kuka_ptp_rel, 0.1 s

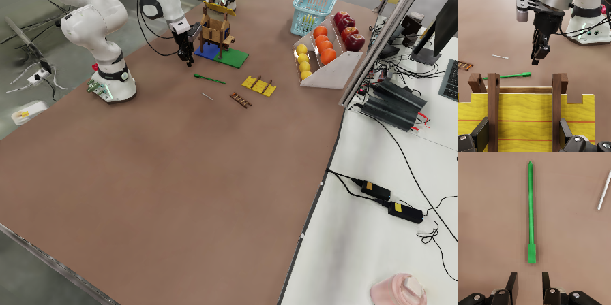R joints -7 -53 92 -164 79 142 3, 202 -234 81, 26 5 -96, 20 -98 1, 28. L joints -10 -38 -59 -162 -119 136 113, 185 83 236, 6 -80 -59, -100 -7 0, 74. Camera 861 -1141 862, -23 53 -82, 88 47 6

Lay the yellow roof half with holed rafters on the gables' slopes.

L: PTP_REL {A1 0.92, A2 0.74, A3 -0.98, A4 0.49, A5 -0.67, A6 0.21, A7 0.78}
L: GRIP(61.6)
